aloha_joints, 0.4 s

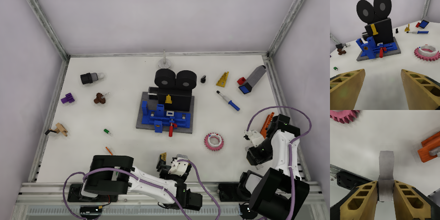R joints -27 62 38 -70 -4 -50, 117 -353 68, -5 9 -99, 38 -92 -10, 26. L joints -98 114 66 -55 -73 -88, 118 -22 100, 96 -6 -29, -14 -96 -25, 71. Camera -159 -4 966, 49 2 -87, 0 -100 -2
[-1.705, 1.986, 1.155, -0.959, -1.272, -1.534, 0.77, -0.473, 1.084, 0.668, -1.229, -0.064, -0.871, 0.27]

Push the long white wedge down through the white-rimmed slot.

[-1.733, 1.801, 0.969, -0.377, -1.153, -0.865, 0.64, -0.252, 1.229, 0.793, -1.406, -0.260, -0.413, 0.00]
